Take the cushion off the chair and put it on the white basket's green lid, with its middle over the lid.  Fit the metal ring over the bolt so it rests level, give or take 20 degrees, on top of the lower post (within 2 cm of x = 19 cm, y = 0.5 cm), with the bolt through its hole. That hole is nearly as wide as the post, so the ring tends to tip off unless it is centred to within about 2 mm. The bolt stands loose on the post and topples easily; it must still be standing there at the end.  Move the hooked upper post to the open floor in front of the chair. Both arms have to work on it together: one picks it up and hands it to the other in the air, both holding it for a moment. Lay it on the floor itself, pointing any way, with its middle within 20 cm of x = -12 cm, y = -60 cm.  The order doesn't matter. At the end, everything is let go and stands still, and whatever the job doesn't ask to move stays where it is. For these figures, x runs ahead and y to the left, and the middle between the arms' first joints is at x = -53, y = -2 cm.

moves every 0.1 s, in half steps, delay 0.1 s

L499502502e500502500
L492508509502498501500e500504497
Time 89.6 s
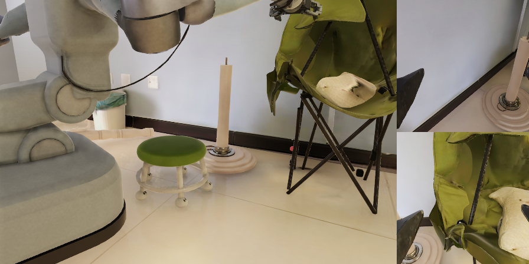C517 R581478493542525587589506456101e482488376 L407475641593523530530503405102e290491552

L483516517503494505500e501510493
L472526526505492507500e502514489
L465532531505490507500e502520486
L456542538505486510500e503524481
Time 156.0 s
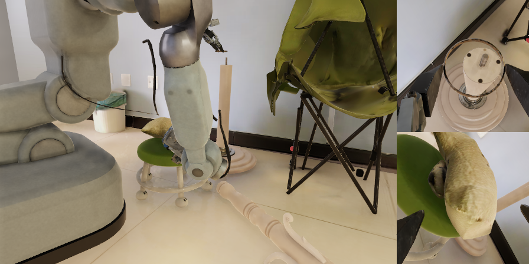C517 R490574478478516596558422526100e489479378 L525506612566573518525501403066e390439607

L520500496e524472484
L517502496e523464480
L516496500
L514498499
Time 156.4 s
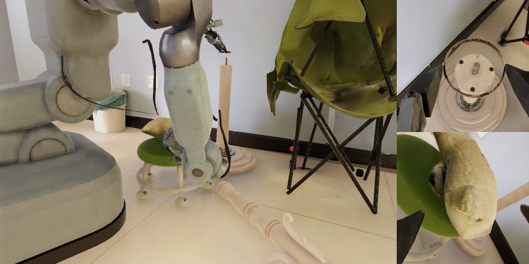C517 R490574478478516596558422526100e489479378 L528507611566573518525501403066e395435604

L515498498
L514500496e519472482
L508500499e515472483
L502496504
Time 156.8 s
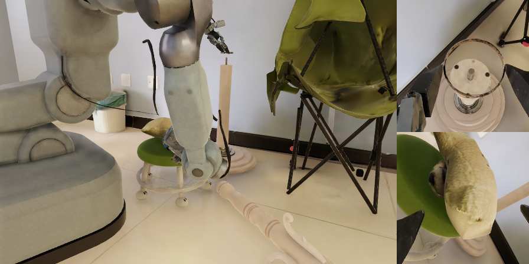C517 R490574478478516596558422526100e489479378 L531508609566573517525501403066e397433603

L502496504
L502496501
L502496501
L502496501
L502496501
L502496501
L502496501
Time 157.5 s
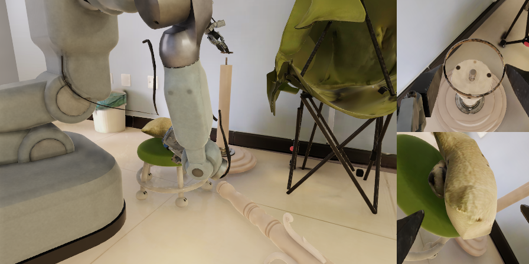C517 R490574478478516596558422526100e489479378 L531507610566573518525501403066e398431602

hold
hold
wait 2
L500514497
L500530497
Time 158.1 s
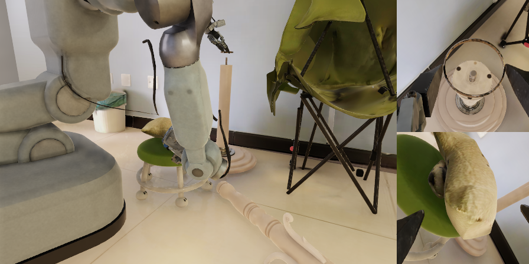C517 R490574478478516596558422526100e489479378 L531507610566573518525501403066e398431602

L498542496
L497542495e512498495
L497534495e512492492
L497524497
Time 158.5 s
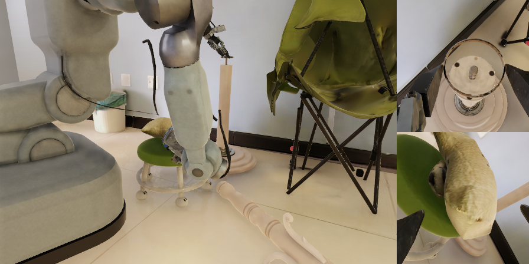C517 R490574478478516596558422526100e489479378 L531514610566573518526501403066e399432602

L497518497
L498518496
L498520496
L498520496e509494492
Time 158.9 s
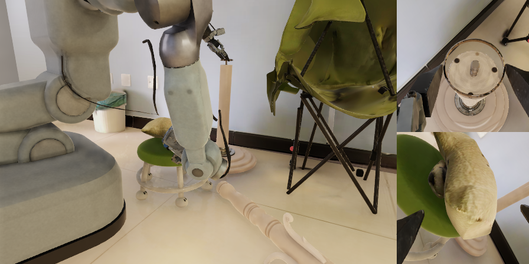C517 R490574478478516596558422526100e489479378 L531517610566573518526501403066e400432601

L498520496e509492492
L498514499
L498508499
L500504497
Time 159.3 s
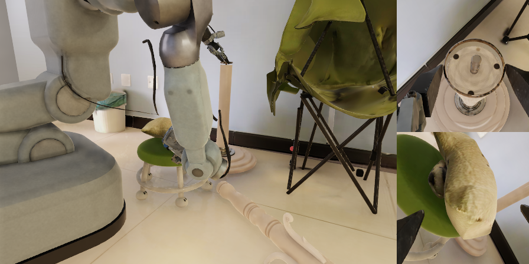C517 R490574478478516596558422526100e489479378 L531519610566573518525501403066e401432601

hold
L500504497
L500504497
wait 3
L498504499
L497506500
L497506500
L497504500
hold
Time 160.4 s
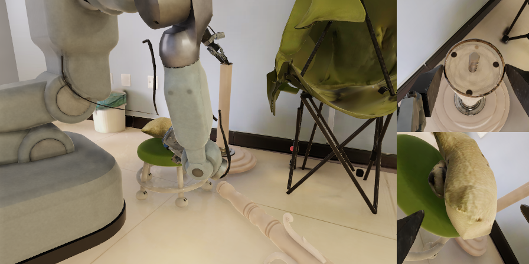C517 R490574478478516596558422526100e489479378 L531521609566573518525501403066e402432601

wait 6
L500500503
hold
hold
hold
hold
hold
L500500500500498500518
L500500500500498500518
L501500498500500500514
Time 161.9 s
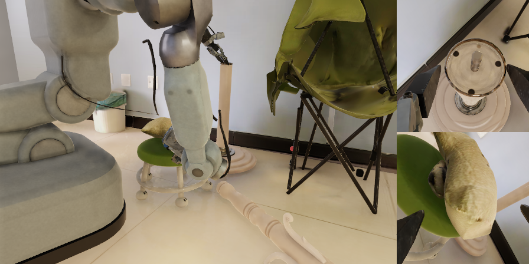C517 R490574478478516596558422526100e489479378 L531521610565573519526501403075e401432601

hold
hold
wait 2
L493476496
L484454494
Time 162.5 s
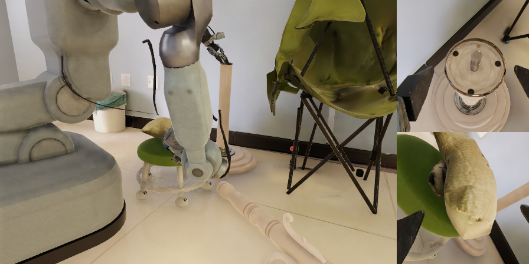C517 R490574478478516596558422526100e489479378 L530520610565573518526502403084e401431601

L468430491
L455422482
L442422475
L434428472
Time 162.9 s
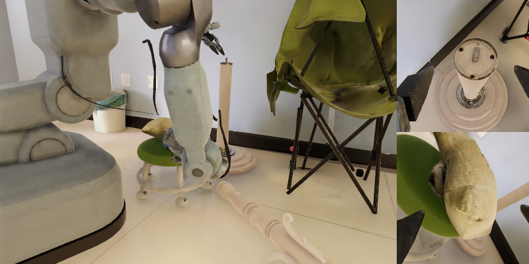C517 R490574478478516596558422526100e489479378 L523508609565573519526502404084e393425601

L459458480e456466493
L488484487e488480492
L498502493
hold
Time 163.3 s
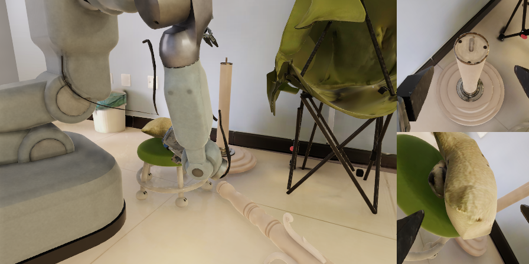C517 R490574478478516596558422526100e489479378 L516501606566573519526502403084e385420600

hold
hold
hold
hold
hold
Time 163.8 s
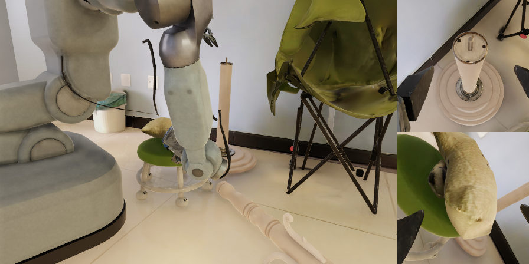C517 R490574478478516596558422526100e489479378 L516501605566573518526501403084e385420600

hold
hold
hold
hold
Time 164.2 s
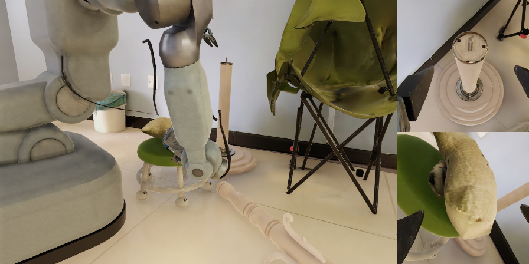C517 R490574478478516596558422526100e489479378 L516501605566573518526501403084e385420600

hold
hold
hold
hold
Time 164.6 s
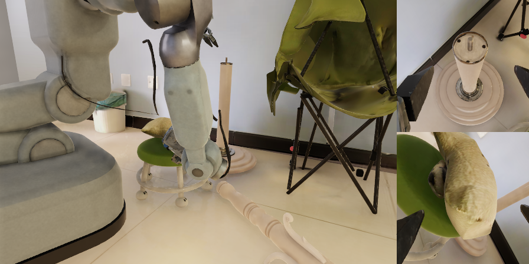C517 R490574478478516596558422526100e489479378 L516501605566573519526501403084e385420600

hold
hold
hold
hold
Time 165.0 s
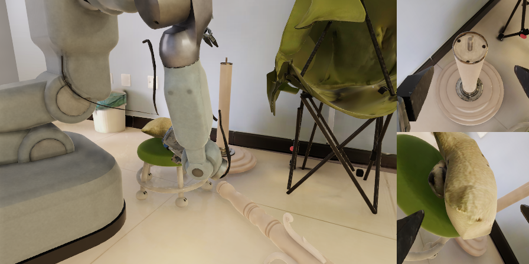C517 R490574478478516596558422526100e489479378 L516501605566573519526501403084e385420600

done
